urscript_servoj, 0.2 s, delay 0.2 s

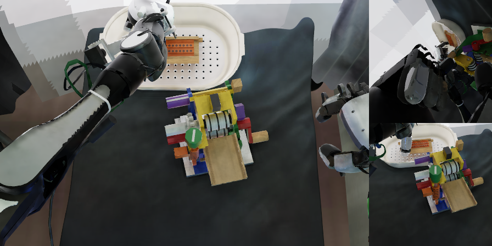R joints -38 -24 35 21 36 -70, 405 -182 188, 17 56 -81, -91 -22 -34, 35, tips 14 104 81, 16 44 86, 20 76 14, 36 76 4, 53 77 -6. L joints 17 -102 119 53 30 12, 637 154 31, 2 -34 -94, 99 11 -2, 59, tips 42 -112 63, 39 -29 68, 22 -65 6, 36 -66 -10, 51 -64 -22. Camera 148 15 843, 36 5 -93, 8 -100 -2
servoj([-0.6562, -0.4153, 0.6132, 0.3587, 0.6284, -1.2175]) # right
rq_move(160) # right
set_thumb([0.014, 0.104, 0.081]) # right
set_index([0.016, 0.044, 0.086]) # right
set_middle([0.020, 0.076, 0.014]) # right
set_ring([0.036, 0.076, 0.004]) # right
set_little([0.053, 0.077, -0.006]) # right
servoj([0.3029, -1.7850, 2.0692, 0.9195, 0.5237, 0.2130]) # left
rq_move(98) # left
set_thumb([0.042, -0.112, 0.063]) # left
set_index([0.039, -0.029, 0.068]) # left
set_middle([0.022, -0.065, 0.006]) # left
set_ring([0.036, -0.066, -0.010]) # left
set_little([0.051, -0.064, -0.022]) # left

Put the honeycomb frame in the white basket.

rq_move(144) # right
servoj([0.3256, -1.7896, 2.0671, 0.9624, 0.5061, 0.1642]) # left
rq_move(214) # left
